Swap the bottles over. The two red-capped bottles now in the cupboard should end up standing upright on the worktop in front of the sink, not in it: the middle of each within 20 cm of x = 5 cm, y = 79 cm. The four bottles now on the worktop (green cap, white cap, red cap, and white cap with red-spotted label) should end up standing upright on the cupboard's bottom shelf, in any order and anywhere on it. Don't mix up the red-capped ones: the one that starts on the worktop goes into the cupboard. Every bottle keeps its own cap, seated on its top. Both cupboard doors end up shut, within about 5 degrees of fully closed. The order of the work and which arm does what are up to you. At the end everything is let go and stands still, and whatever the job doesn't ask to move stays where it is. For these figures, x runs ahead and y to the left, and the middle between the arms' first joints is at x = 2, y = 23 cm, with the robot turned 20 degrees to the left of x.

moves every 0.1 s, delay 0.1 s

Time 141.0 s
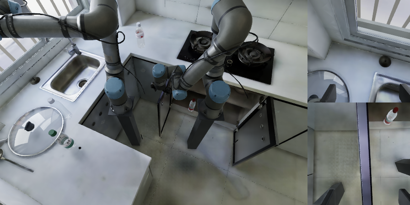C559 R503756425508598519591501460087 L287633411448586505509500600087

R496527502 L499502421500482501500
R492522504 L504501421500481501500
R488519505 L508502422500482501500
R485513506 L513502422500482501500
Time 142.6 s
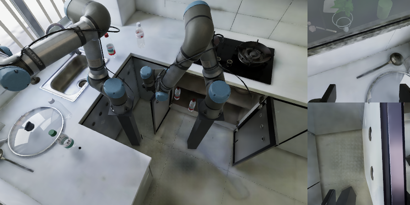C559 R485769435511598517584500446088 L324637303464584459425500566087

R480501518500509500500 L558503446499481501500
R486501514500507500500 L562502450499481501500
R489501511500505500500 L563502453499482500500
R495500505 L566502457499482500500
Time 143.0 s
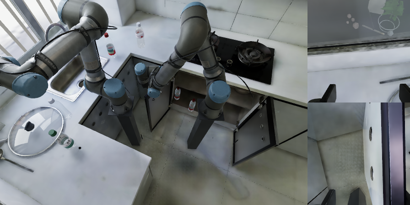C559 R478769441513598516578500437088 L345638284474583450411500546087

R498501502 L568503459500481500500
R500501500 L568503465499481500500
L567503469499482500500
L559502476499485500500
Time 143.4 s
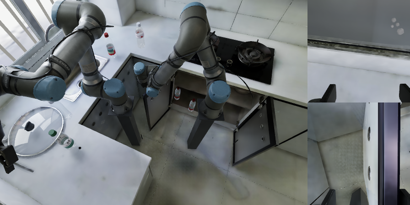C559 R477769442513598516577500436088 L370640270487583445403500524087

L552501481500487501500
L537501488500491501500
L529501492499493500500
L514500496499497500500
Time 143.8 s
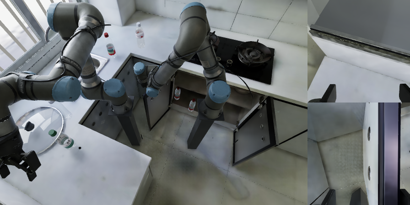C559 R477769442513598516577500436088 L388640263495582443400500509087

L506500498
hold
hold
hold
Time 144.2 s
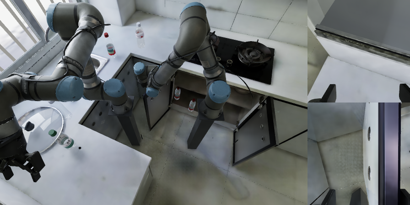C559 R477769442513598516577500436088 L391640263496582443400500507087

R503491497
R506482495
R508472493
R508470493
R508465493
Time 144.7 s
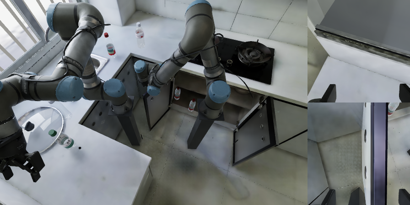C559 R479763441514598516577500436088 L391640263496582443400500507087

R509461492
R509456486501495504500
R509453479503489509500
R505462472505480514500
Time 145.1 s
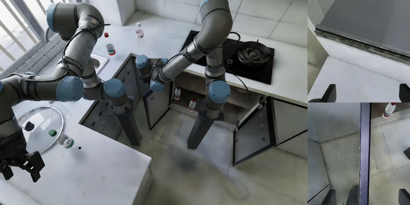C559 R482748437510598517579502438088 L391640263496582443400500507087

R500472469505476516500
R494484463506471516500
R491488460506470516500
R487492455507468515500
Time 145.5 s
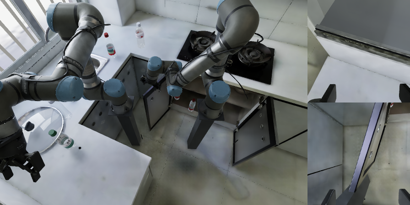C559 R482739425484596522591523466088 L391640263496582443400500507087

R485493453507468513500
R481494448507468512500
R480494447508468512500
R477494444509468511500
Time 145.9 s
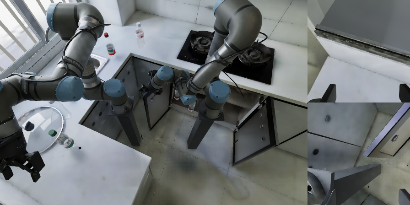C559 R476736407459589519591540507088 L391640263496582443400500507087

R474493443510468511500
R467492441510469511500
R463490441511470512500
R457488441513472512500
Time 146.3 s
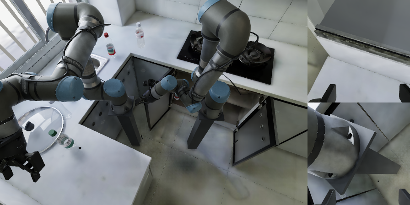C559 R465733386441580509573549547088 L391640263496582443400500507087

R453486441514473513500
R449486444514476512500
R447485446514478512500
R443485450515481512500
